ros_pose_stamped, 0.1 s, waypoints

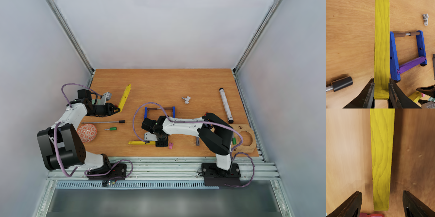R 153 12 25, 0 1 -100, 100 1 0, 45. L 309 265 132, 37 -64 -67, -17 -76 63, 14. Camera -107 4 858, 51 0 -86, 0 -100 0
right_pose: {position: {x: 0.1534, y: 0.0119, z: 0.0254}, orientation: {x: -0.702, y: -0.712, z: -0.004, w: 0.003}}
right_gripper: {position: 0.0449}
left_pose: {position: {x: 0.3088, y: 0.2654, z: 0.1320}, orientation: {x: 0.914, y: -0.013, z: 0.209, w: 0.346}}
left_gripper: {position: 0.0139}

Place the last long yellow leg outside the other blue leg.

right_pose: {position: {x: 0.1530, y: 0.0061, z: 0.0164}, orientation: {x: -0.708, y: -0.706, z: -0.002, w: 0.003}}
right_gripper: {position: 0.0439}
left_pose: {position: {x: 0.3083, y: 0.2653, z: 0.1319}, orientation: {x: 0.917, y: -0.014, z: 0.206, w: 0.342}}
left_gripper: {position: 0.0008}
